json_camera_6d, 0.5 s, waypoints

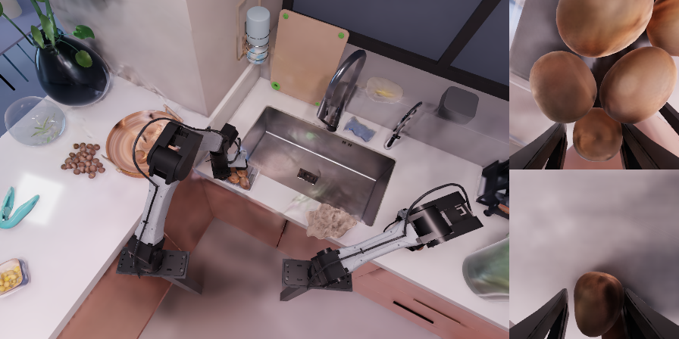R 559 261 1085, -13 43 89, 86 -40 31, 49. L -128 13 1170, -1 44 90, 18 89 -43, 47. Camera 1094, 2 -46 -89
{"right": {"position": [0.559, 0.261, 1.085], "rotation": [-0.488, -0.811, 0.323, 0.864, -0.395, 0.313], "gripper": 0.049}, "left": {"position": [-0.128, 0.013, 1.170], "rotation": [0.983, -0.162, 0.088, 0.184, 0.885, -0.427], "gripper": 0.047}}

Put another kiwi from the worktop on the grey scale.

{"right": {"position": [0.559, 0.261, 1.085], "rotation": [-0.490, -0.810, 0.322, 0.862, -0.395, 0.317], "gripper": 0.039}, "left": {"position": [-0.130, 0.017, 1.170], "rotation": [0.982, -0.160, 0.098, 0.187, 0.879, -0.439], "gripper": 0.047}}
